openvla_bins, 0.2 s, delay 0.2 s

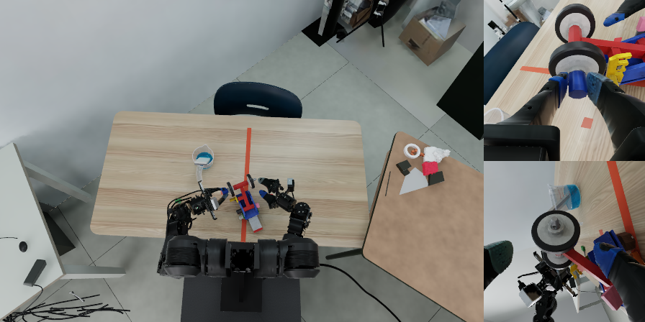R 78 102 1235, -76 -47 45, 10 60 79, 82. L -70 126 1232, 83 -39 40, 35 92 17, 17. Camera 1324, -1 -35 -94

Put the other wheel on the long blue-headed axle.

128 128 128 128 128 128 228 128 128 129 128 130 128 0
